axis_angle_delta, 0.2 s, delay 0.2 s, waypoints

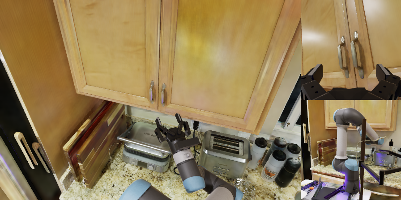R 488 171 561, 71 58 41, 67 -73 -13, 85. Camera -208 11 1226, 74 25 -63, 32 -95 0

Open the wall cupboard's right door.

position: 0.7 1.7 2.7; rotation: 0.07 -0.92 0.39 12.6
